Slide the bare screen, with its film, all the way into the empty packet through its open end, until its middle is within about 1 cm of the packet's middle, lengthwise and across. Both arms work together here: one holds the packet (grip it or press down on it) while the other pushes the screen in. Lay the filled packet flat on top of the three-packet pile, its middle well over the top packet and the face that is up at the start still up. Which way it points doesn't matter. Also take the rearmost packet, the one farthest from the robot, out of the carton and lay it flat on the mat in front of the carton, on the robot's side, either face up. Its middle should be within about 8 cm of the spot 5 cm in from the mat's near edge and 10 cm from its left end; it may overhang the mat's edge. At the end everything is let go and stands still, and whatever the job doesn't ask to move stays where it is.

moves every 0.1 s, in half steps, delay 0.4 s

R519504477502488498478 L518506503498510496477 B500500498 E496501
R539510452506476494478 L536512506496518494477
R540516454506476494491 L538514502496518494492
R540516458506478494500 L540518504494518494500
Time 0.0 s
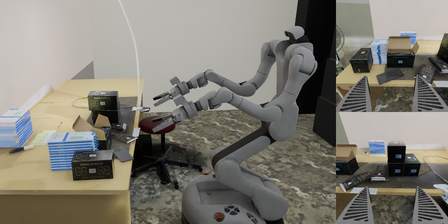C520 R477670758410543493492501600119e634650761 L480666646409541495495500600119e638648643 E500530

R547518448506474494500 L544518504494520492500
R542514454506476494500 L540516504496518492500
R542516458506476494500 L540516502494518492500
R547516448506474492500 L544516504494520492500
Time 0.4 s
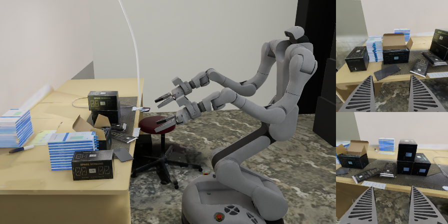C520 R484672749414547480476498597095e636652766 L487668647411545506508503600095e642648636 E500530

R542514456506476494500 L538516502496518494500
R540510456506476494500 L540516504496518494500
R543510450506474494500 L542514504494520494500
R536506456506476496500 L538512500494518494500
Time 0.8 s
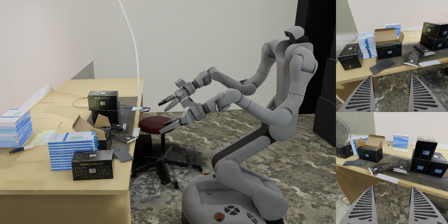C520 R494675738421551467459495591095e638653773 L495671649415550517522505597095e646646627 E500530

R536506458506476496500 L538514502494518494500
R541506448506474496500 L542514506494522494500
R534502456506478496500 L538514506496520494500
R534502456506476496500 L538514502496518492500
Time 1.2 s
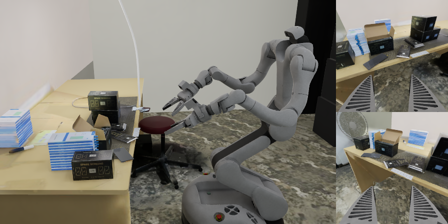C520 R503678727431557454441493581095e637652781 L504674650421555527536506593095e650642617 E500530

R541506448506472496500 L544516504494520492500
R534506458506476496500 L538514504494518494500
R534504458506478496500 L540516506496518494500
R539504450506474496500 L544518506496522492500
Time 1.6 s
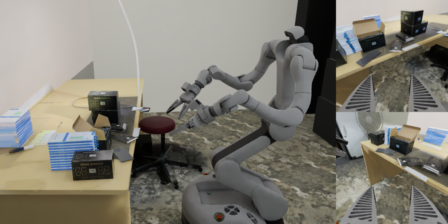C520 R511680718441560447429493570095e635650785 L511677651428559535548506588095e653638610 E500530

R534504456504476496500 L538518504496520492500
R530502457504478496500 L536514502494518494500
R539506450506474494500 L542512506494520494500
R532502456506476496500 L538512504496518494500
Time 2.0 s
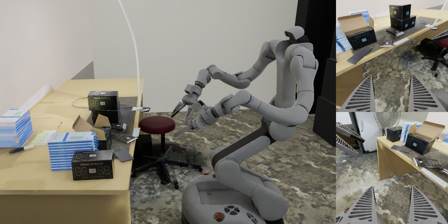C520 R520683708454565440417493555095e631647788 L519680653436564543560506580095e654632604 E500530

R528500457506476498500 L538514502496518494500
R537504450506474496500 L544516506496522492500
R528502459504478498500 L538514504496518494500
R526500455504478498500 L534510502496518494500
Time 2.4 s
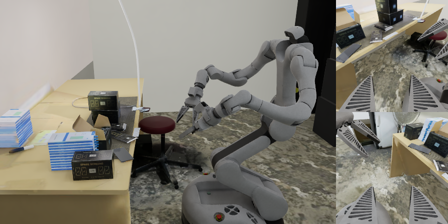C520 R528685698467569435409494540095e626644789 L526682653445568549570505571095e655627600 E500530

R533504452506476496500 L540514506496520494500
R528500455506478498500 L534508502496518496500
R511496475502488500500 L520506501496510496500e495466484
R509496478502490500500 L516504499496508496500e493464484
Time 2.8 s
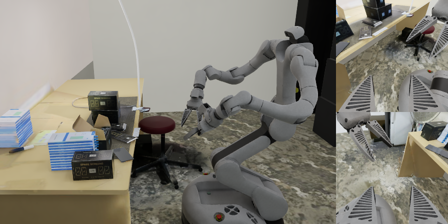C520 R537688689482573434403497523095e620640787 L535686655457572554580503560095e655622597 E500530

R515502477504488498500 L512500493496508498500
R513500477502488498500 L514502499498508498500
R509498480502490500500 L514504503500508498500
R509500484502492500500 L512502503500506498500e497476490
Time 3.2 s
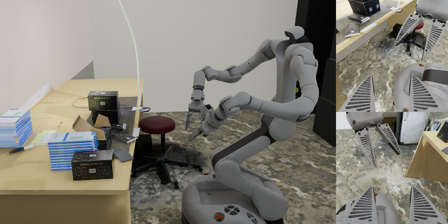C520 R542689682491575434401498512095e616637784 L540688655464575556585501553095e654617595 E500530

R507498488502494500500e486484501 L510502501498504500500e497472490
R505498490502494500500e486484503 L502498492496504502500
R498496494 L506500500
R505498490500496500500 L508500502500504498500
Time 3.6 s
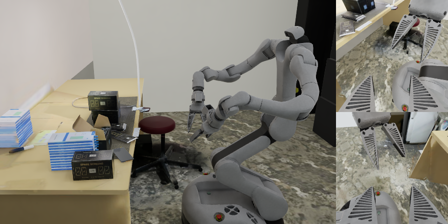C520 R545689678497576435400500505095e613635782 L544689657469575558588499548095e653614593 E500530

R511500487500494498500 L510502503e494480496
R506498490 Le494478494
R502496494 L496496494
R502498498e496492508 L498496500
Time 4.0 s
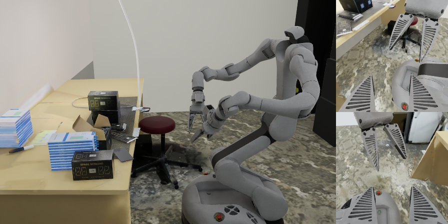C520 R546690677499577436400500502095e611633781 L545689656470576557589500546095e653610592 E500530

R504498498e496492508
R494496504
hold
B505500500
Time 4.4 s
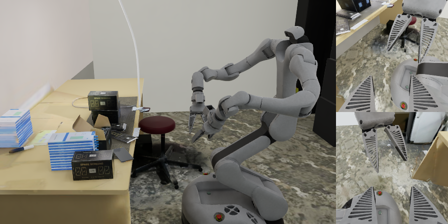C520 R547690675501576436400501499095e611633781 L545689656471577557589500546095e652608591 E500530

B510501500
B515501500
B519501501
B520501500
B521502500
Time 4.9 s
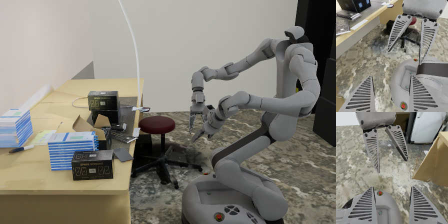C520 R546689676500576436400500500095e609632781 L544689656471576558589500545095e651608591 E500530

B521502500
B521502501
B522503501
B522503500
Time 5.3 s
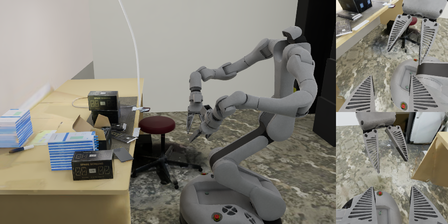C520 R542689675500576436400500500095e606632781 L541689656471576558589500545095e648608591 E500530

B522503500
B522503500
B521504501
B521504501
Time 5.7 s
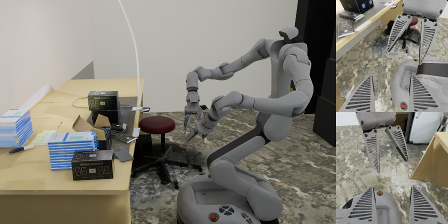C520 R537689675500577436400500500095e601632781 L536689655471576558589500545095e643608591 E500530

B521504500
B521504500
B522504501
B522503501
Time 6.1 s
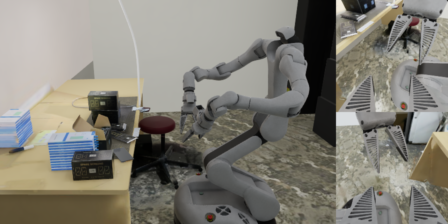C520 R532689675500577436400500500095e596632780 L531689655471576558589500545095e638608590 E500530

B522503501
B522503501
B521504501
B521504501
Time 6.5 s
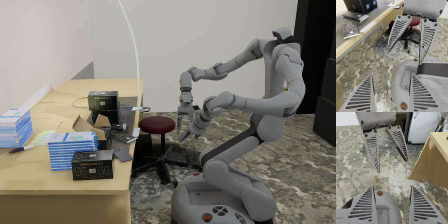C520 R527689674500577436400500500095e591632780 L526689654471576558589500545095e633608590 E500530

B521504501
B521504501
B522504501
B522504501
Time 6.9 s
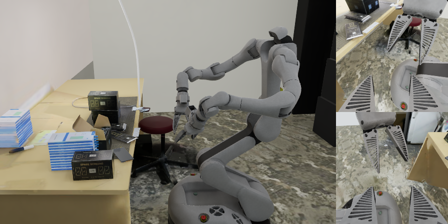C520 R522689673500577436400500500095e586632779 L521689654471576557589500546095e628608589 E500530

B522504501
B522503501
B521503501
B521503501
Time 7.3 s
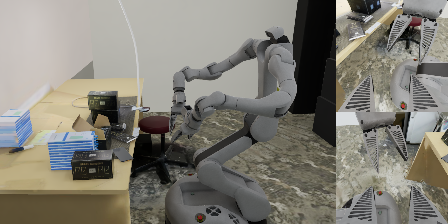C520 R517689673501577436400500500095e580632778 L515689653471576557589500546095e623608589 E500530

B521504501
B521504501
B522504501
B522504501
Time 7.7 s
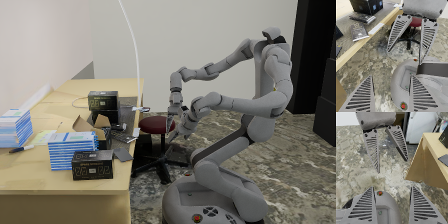C520 R512689672501577436400500499095e575632778 L510689652471576557589500546095e618608588 E500530

B522504501
B522504501
B521504501
B521503501
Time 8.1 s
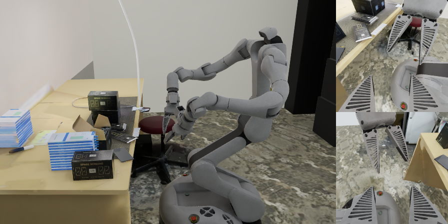C520 R507689671501577436400500499095e570632777 L505689652471576557589500546095e613608587 E500530

B521503501
B521503501
B522504501
B522504501
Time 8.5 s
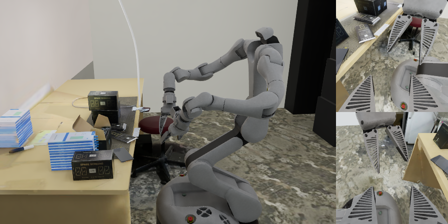C520 R502689671501577436400500499095e566632777 L501689651471576557589500546095e609608587 E500530

B522504501
B522504501
B522504501
B521504501
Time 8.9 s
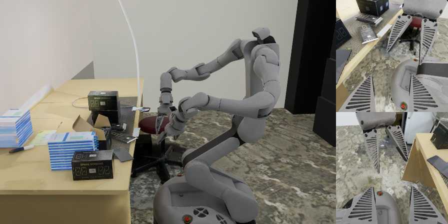C520 R498689670501577436400500499095e561632776 L496689650471576557589500546095e604608586 E500530

B521504501
B521503501
B521503501
B522503501
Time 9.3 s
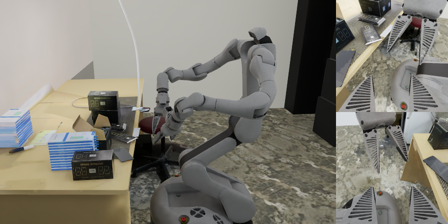C520 R493689669501577436400500499095e556632775 L491689650471576557589500546095e599608586 E500530

B522504501
B522504501
B522504501
B521504501
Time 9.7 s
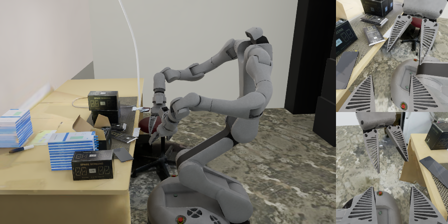C520 R488689669501577436400500499095e551632775 L487689649470576557589500546095e594608585 E500530

B521504501
B521504501
B521504501
B522503501
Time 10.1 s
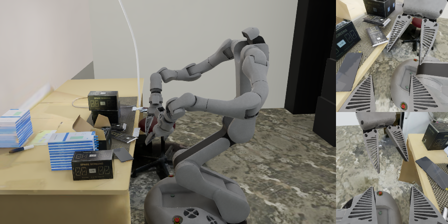C520 R483689668501577436400500499095e545632774 L482689648470576557589500546095e589608585 E500530

B522503501
B522503501
B522504501
B521504501
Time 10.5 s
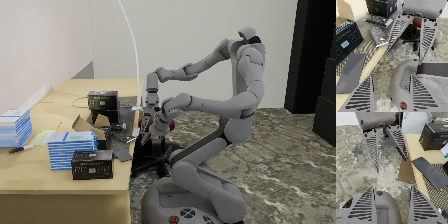C520 R477689667501577436400500499095e540632773 L476689647470576557589500546095e584608584 E500530

B521504501
B521504501
B521504501
B522504501
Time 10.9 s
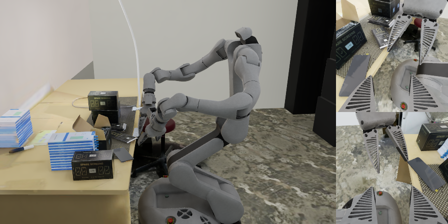C520 R473689667501577436400500499095e535632773 L472689647470576557589500546095e580608584 E500530

B522503501
B522503501
B522503501
B522504501
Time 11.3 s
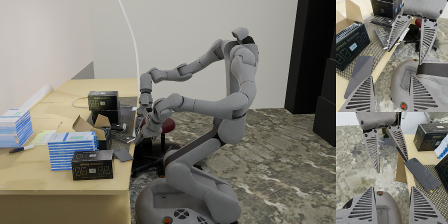C520 R468689666501577436400500499095e531632772 L467689646470576557589500546095e575608583 E500530

B521504501
B521504501
B521504501
B521504501
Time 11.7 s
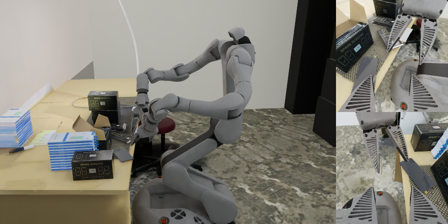C520 R463689665501577436400500499095e525632772 L462689646470576557589500547095e570608582 E500530

B522504501
B522504501
B522503501
B522503501
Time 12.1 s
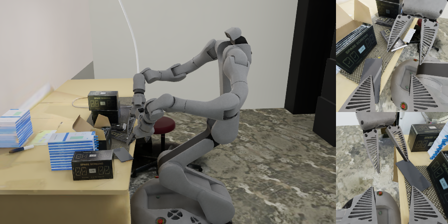C520 R458689665501577436400500498095e520632771 L457689645470576557588500547095e565608582 E500530

B521503501
B521504501
B521504501
B521504501
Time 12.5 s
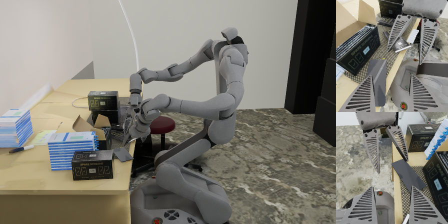C520 R453689664501577436400500498095e515632770 L452689644470576557588500547095e560608581 E500530

B522504501
B522504501
B522504501
B522504501
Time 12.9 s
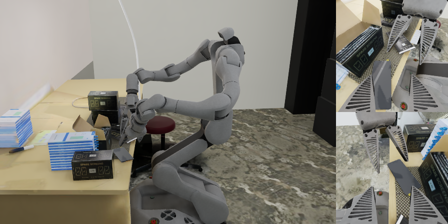C520 R448689663501577436400500498095e510632770 L447689643470576557588500547095e555608580 E500530

B517503501
B511503501
B507502501
hold
